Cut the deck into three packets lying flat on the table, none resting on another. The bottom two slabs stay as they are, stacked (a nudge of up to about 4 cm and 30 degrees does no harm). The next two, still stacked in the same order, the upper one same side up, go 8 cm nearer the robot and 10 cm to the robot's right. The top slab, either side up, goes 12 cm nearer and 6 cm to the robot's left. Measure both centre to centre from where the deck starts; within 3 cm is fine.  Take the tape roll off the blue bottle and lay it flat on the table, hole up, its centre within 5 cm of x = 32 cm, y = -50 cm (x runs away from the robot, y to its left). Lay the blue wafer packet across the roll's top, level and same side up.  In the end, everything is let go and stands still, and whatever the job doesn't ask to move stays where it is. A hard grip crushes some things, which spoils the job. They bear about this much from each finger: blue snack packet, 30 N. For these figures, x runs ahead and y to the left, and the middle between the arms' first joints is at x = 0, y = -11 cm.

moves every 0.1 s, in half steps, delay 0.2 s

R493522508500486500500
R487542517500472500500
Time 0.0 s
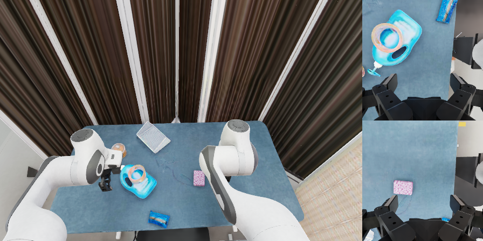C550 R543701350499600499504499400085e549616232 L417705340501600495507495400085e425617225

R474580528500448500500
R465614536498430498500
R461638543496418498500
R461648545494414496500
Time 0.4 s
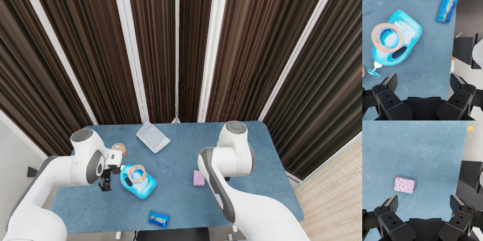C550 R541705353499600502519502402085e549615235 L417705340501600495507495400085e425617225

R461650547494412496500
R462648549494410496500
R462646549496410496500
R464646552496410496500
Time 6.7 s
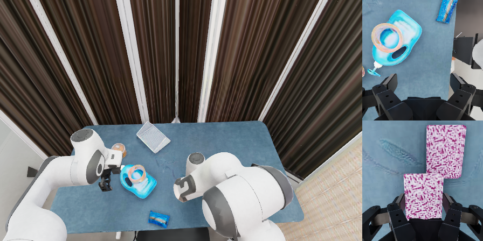C550 R511766352499600498600501495060e537613291 L417705340501600495507495400085e425617225

R500538472
R501540488
R498536494
R496532494
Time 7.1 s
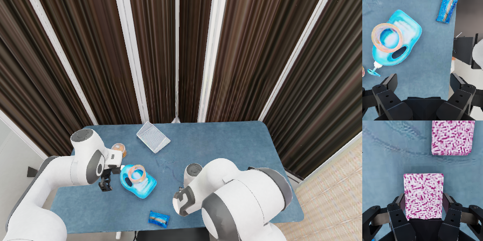C550 R509770343499600500600501495060e536613290 L417705340501600495507495400085e425617225

R496524496
R494518500
R494512502
R492508501
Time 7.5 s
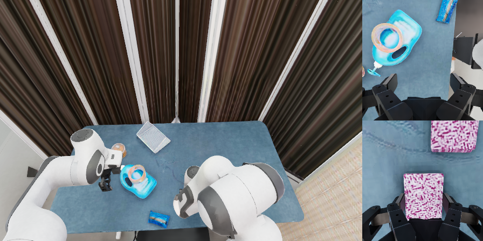C550 R510774342499600500600501495060e534614294 L417705340501600495507495400085e425617225

R492506501
R492506501
R492506501
R494506502
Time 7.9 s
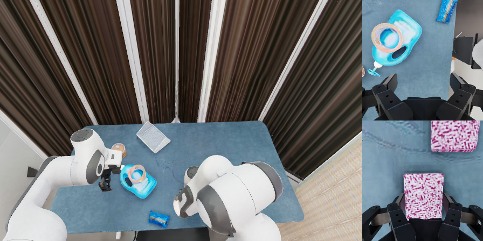C550 R510774342499600500600501495060e534615295 L417705340501600495507495400085e425617225

R498506502
R500504500
hold
hold
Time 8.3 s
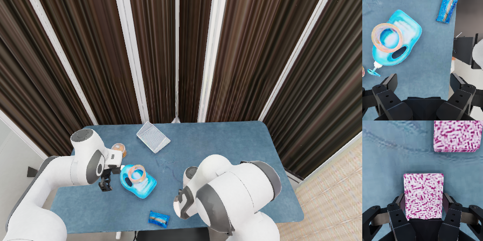C550 R509775343500600500600500494060e533615296 L417705340501600495507495400085e425617225

hold
hold
R500498500500500500525
R500496500500500500525
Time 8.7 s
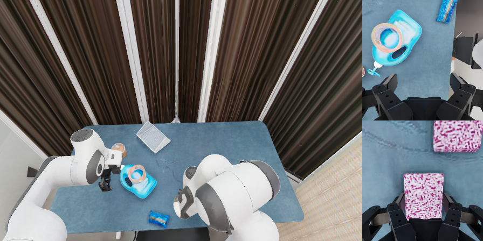C550 R509775343500600500600500494060e533615296 L417705340501600495507495400085e425617225

R502478506500500500525
R503460510500500500516
R519454543
R537452573
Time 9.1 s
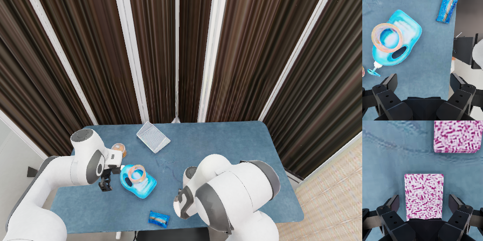C550 R509775343500600500600500494082e533615296 L417705340501600495507495400085e425617225

R557460608
R571472631
R571488627
R560506613
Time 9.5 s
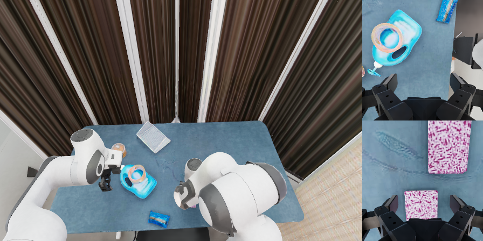C550 R512770354500600501600500493085e535615295 L417705340501600495507495400085e425617225

R541528577494496500500
R523542548494496500500
R509544521494496500500
R503538508494494502500
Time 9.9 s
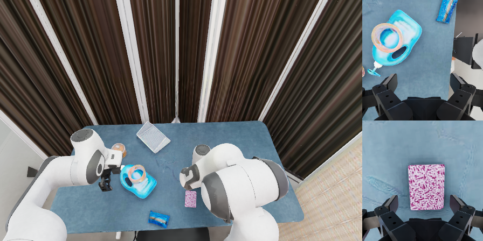C550 R521768371500600503600500492085e537617301 L417705340501600495507495400085e425617225

R502524504496494502500
R502510504
R500502504
R500498504
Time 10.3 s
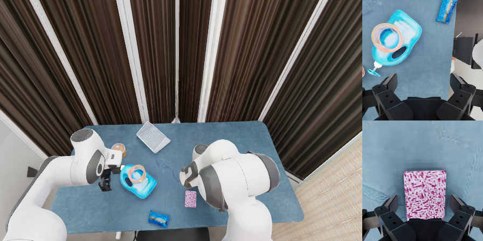C550 R522774372502600500600498492085e536620307 L417705340501600495507495400085e425617225

hold
hold
hold
hold
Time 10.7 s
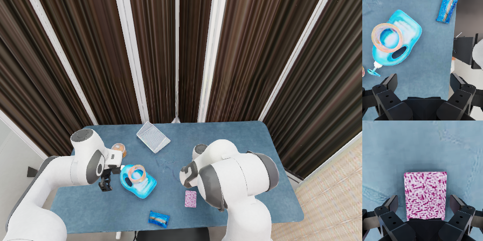C550 R522774373502600500600498493085e536620307 L417705340501600495507495400085e425617225

hold
hold
hold
hold
